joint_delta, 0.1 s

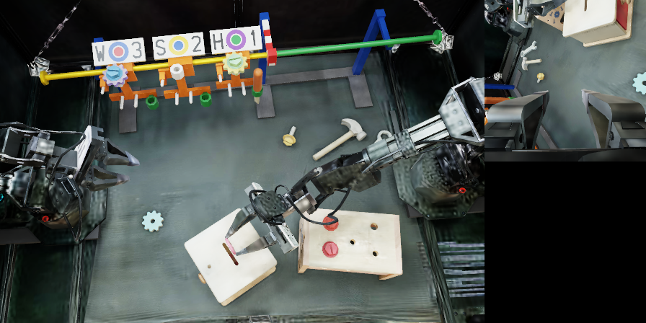R joints 10 7 30 -45 -23 37, -155 42 177, -43 83 -36, -89 -45 2, 34. L joints -4 -62 53 0 47 62, -10 244 251, -7 -78 -62, -43 58 -69, 38. Camera -309 23 1003, 37 -1 -93, -6 -100 -2

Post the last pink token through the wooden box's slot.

R495517496523465471466 L500500500500500500501
